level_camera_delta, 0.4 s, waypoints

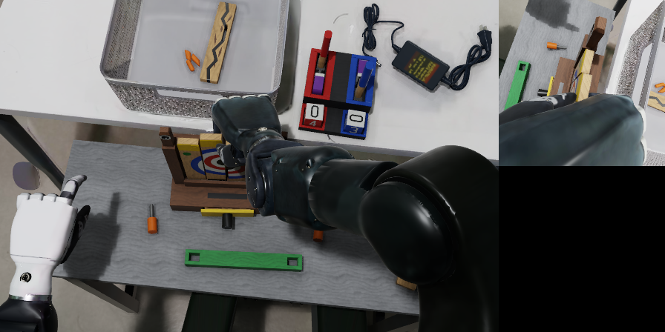R -46 746 327, -51 86 4, -18 -15 97, 12, tips -29 91 165, -31 130 174, -32 98 117, -51 101 113, -69 103 108. L -253 800 260, 17 67 72, 4 -74 68, 44, tips -12 91 170, -14 151 180, 0 104 118, 20 108 119, 38 109 119. Camera 875, 0 93 36, 100 0 0

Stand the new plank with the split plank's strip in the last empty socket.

R501512500500500500488t500500500i500500500 L500500500500500500506t500500500i500500500r500500500
